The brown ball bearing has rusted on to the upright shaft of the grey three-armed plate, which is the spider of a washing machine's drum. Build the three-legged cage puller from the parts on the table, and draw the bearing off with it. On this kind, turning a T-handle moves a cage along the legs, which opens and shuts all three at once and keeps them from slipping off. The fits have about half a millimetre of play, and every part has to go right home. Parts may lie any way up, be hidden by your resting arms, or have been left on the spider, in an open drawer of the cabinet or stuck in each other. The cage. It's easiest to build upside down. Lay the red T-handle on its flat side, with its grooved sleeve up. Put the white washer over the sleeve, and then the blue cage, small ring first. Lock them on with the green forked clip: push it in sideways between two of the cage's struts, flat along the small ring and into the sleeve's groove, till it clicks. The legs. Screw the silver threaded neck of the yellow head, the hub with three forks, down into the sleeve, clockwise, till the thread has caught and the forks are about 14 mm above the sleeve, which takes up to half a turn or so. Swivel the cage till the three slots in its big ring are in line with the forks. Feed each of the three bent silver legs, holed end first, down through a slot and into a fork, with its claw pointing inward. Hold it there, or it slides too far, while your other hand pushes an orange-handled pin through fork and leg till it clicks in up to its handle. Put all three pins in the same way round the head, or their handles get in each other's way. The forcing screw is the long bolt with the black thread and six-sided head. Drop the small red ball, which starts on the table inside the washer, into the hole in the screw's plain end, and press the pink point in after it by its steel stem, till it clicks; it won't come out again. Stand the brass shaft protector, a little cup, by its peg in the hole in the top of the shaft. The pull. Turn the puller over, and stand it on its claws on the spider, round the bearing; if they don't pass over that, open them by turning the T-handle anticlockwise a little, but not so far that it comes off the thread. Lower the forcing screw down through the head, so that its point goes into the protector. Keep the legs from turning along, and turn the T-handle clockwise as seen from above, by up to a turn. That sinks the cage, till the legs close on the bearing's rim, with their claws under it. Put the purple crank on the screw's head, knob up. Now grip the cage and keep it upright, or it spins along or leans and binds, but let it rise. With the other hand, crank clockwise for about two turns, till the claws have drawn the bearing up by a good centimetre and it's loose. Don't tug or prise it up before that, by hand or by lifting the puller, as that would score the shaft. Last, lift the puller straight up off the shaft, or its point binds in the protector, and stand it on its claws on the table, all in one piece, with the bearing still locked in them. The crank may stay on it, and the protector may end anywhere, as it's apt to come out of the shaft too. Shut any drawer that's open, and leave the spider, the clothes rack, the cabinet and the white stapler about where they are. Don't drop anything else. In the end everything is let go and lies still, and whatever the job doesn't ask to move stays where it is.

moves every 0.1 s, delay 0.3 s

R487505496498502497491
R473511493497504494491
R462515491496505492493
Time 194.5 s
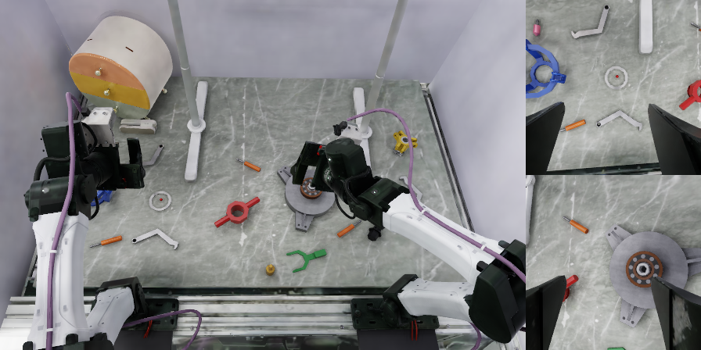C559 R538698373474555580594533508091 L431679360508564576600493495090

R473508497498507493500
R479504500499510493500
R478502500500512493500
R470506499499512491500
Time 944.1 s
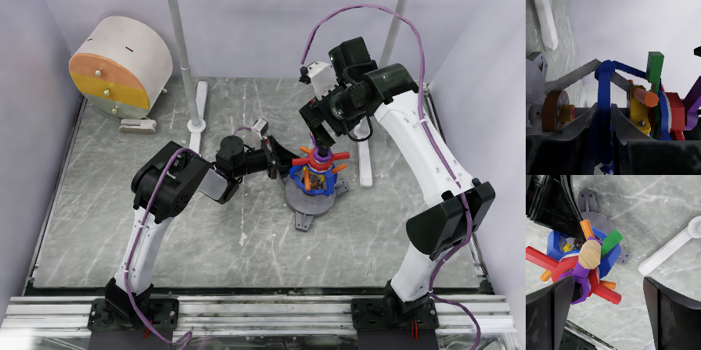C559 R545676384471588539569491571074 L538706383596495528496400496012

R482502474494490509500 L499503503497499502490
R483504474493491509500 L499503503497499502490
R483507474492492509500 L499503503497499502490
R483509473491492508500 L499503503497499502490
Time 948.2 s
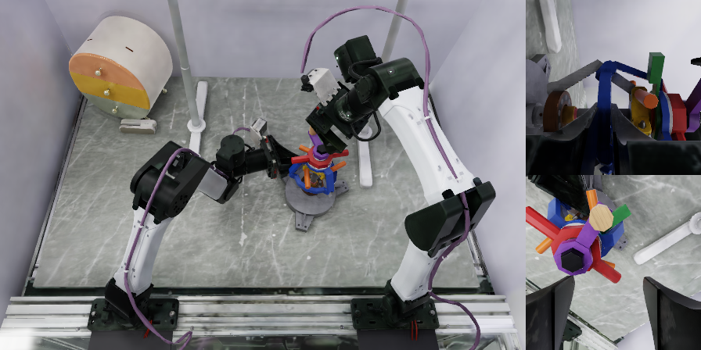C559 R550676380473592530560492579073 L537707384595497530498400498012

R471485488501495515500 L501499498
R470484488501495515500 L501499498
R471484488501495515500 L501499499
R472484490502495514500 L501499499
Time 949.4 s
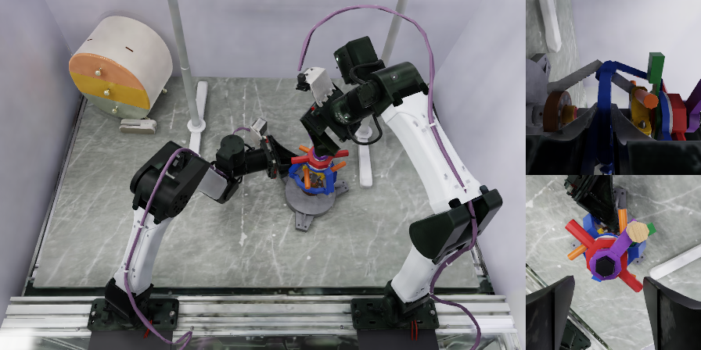C559 R542672376459587528557500582073 L537707384595497530498400498012

R501503502
R501502501
hold
R502499500
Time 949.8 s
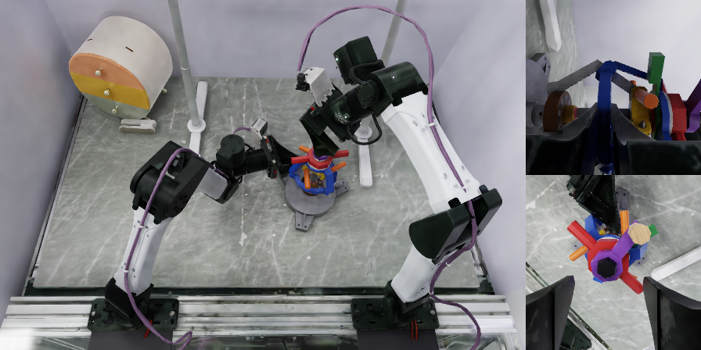C559 R541672376458587527556501583073 L537707384595497530498400499012

R502498500
R502498500
R501498500
R501498500
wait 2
R502501500
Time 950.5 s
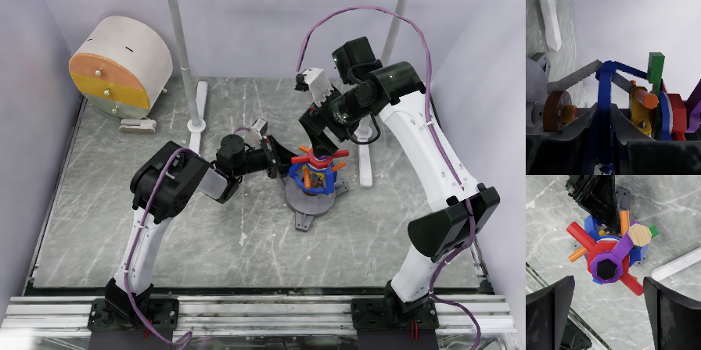C559 R541673376459587527556501583073 L537707384596498530498400499012

hold
hold
hold
R499507500
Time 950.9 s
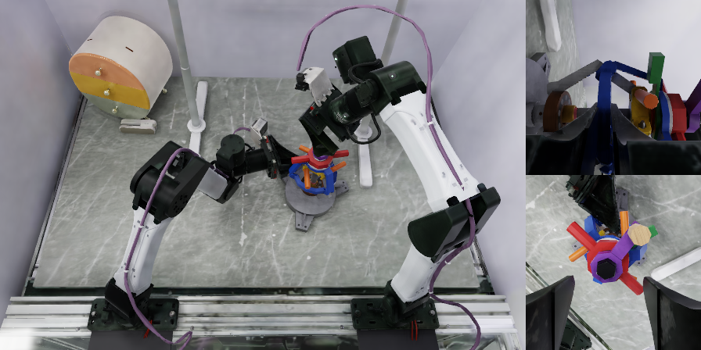C559 R541673376459587527557501582073 L537707384596498530498400499012

R497513500
R496519500
R495521501
R495515502503500501500
R495509502505500503500
R496504502506500503500
R496499501506500503500
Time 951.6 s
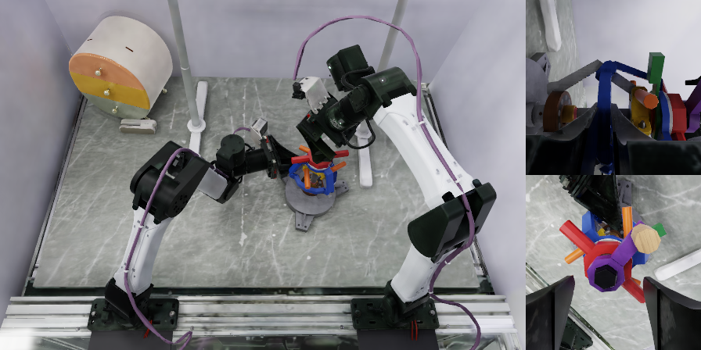C559 R542680375462589523557503582073 L537707384596498530498400499012

R496499502505500503500
R497501501504500503500
R498504500503501502500
R498505499503500502500
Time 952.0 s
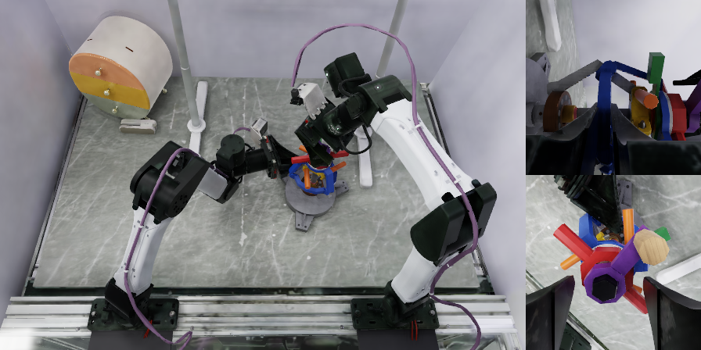C559 R541683376461589524556502583073 L537707384596498530498400499012

R498502500504500503500
R498499500504500503500
R497496500504500503500
R497494501504500503500
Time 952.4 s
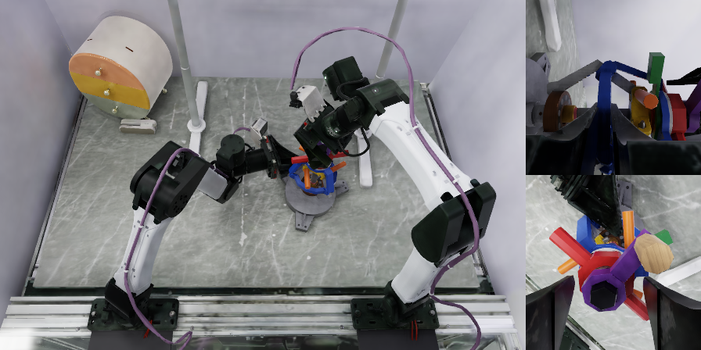C559 R541686376461589524556502583073 L537707384596498530498400499012

R498495500503500502500
R498495499503500502500
R498495499502500502500
R498497499
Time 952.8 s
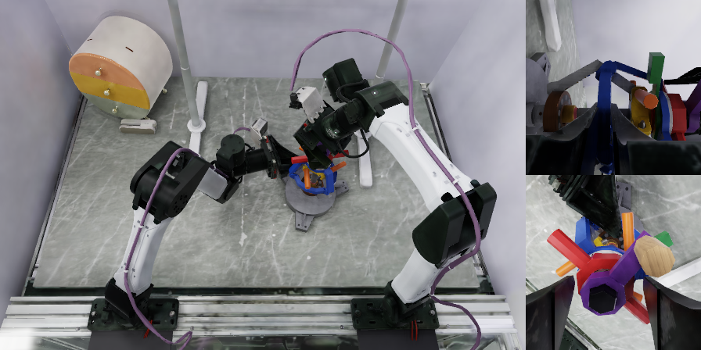C559 R541687376461588525556501583073 L537707384596498530498400499012

R498499499
R498501499
R499502499
hold
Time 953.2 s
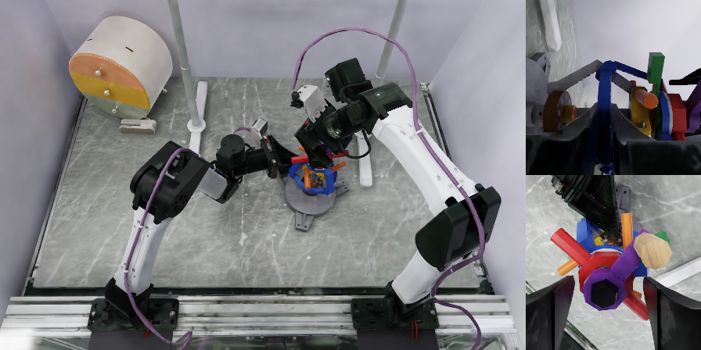C559 R541685376460587528556500583073 L537707384596498530498400499012

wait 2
R500503499
R499506499
R499508499
R499508500
R499503501
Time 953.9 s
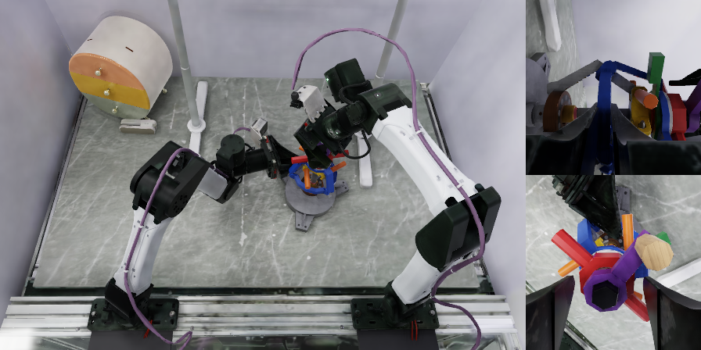C559 R541686376460587527556500583073 L537707384596498530498400499012

hold
R498498501502500501460
R499498500501500501460
R499498499501500501460
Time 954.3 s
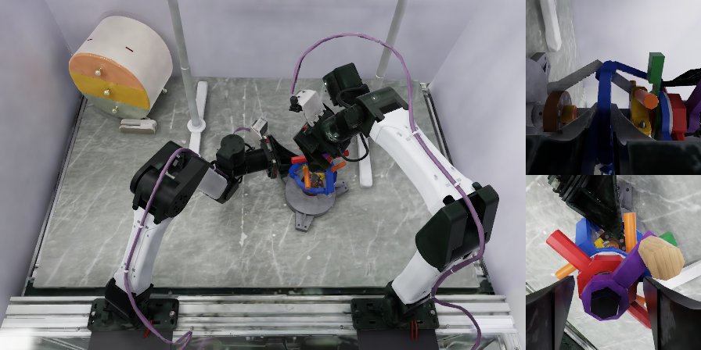C559 R541688376460588526557501582073 L537707384596498530498400499012

R499498500501500501460
R499498500501500500460
R499498500500500500460
hold
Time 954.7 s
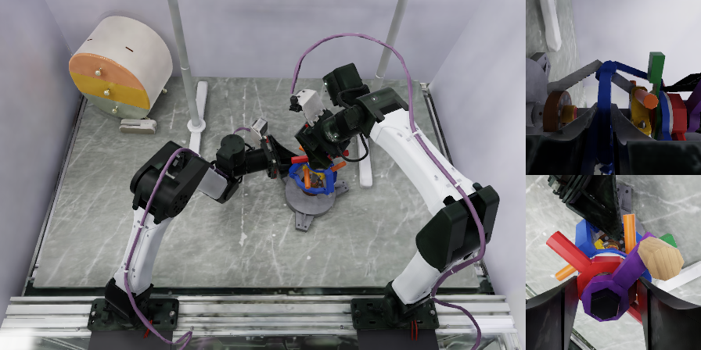C559 R541688376460588527557501582059 L537707384595498530498400499012

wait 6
R500498500500500500514
R500499500500500500508
R500499501501500500507
hold
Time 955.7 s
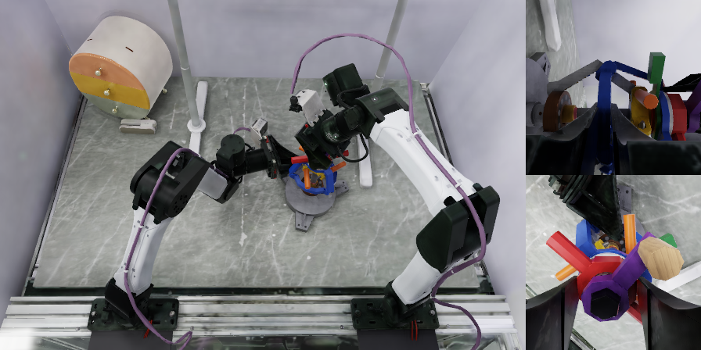C559 R540688376460587527557501582059 L537707384596498529498400499012

R502503499
R502503499
R502503500
R502501500
